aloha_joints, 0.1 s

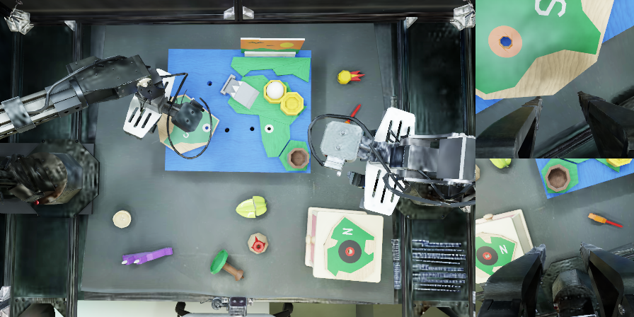R joints -8 -25 12 0 90 9, 29 -208 291, 3 20 -98, 96 -27 -2, 33. L joints 30 4 20 -7 78 55, 139 199 110, -21 12 -97, -89 37 25, 35. Camera 6 -14 861, 5 2 -100, 0 -100 -2
[0.526, 0.064, 0.345, -0.115, 1.369, 0.952, 0.59, -0.136, -0.442, 0.217, 0.008, 1.568, 0.153, 0.57]

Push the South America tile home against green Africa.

[0.423, 0.030, 0.278, -0.003, 1.311, 0.898, 0.60, -0.136, -0.442, 0.217, 0.008, 1.568, 0.153, 0.57]
